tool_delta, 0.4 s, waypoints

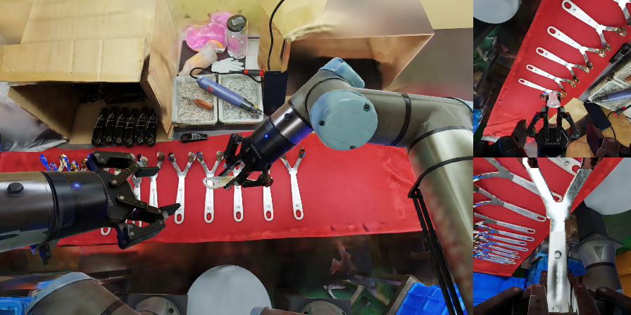R -28 541 163, -67 62 -41, 52 0 -86, 23. L -125 405 106, 53 79 32, -52 0 85, 71. Camera 788, -1 93 37, 100 1 0

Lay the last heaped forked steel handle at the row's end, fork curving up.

R514502499500503495477 L499500484500500500499
